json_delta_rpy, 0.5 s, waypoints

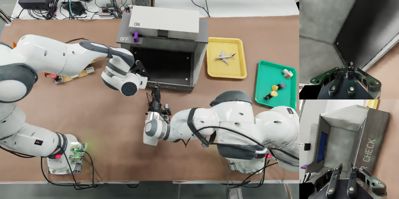R 340 -22 120, 99 -13 0, -3 -25 -97, 30. L 439 141 118, 68 8 -73, -61 -48 -63, 0. Camera -88 16 1042, 35 1 -94, 0 -100 -1

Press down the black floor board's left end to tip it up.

{"right": {"position": {"x": -0.1, "y": 0.1, "z": 0.2}}, "left": {"position": {"x": 1.4, "y": 3.7, "z": -18.1}, "rotation": {"roll": 0.1, "pitch": 0.0, "yaw": 0.1}, "grip": 0.00}}
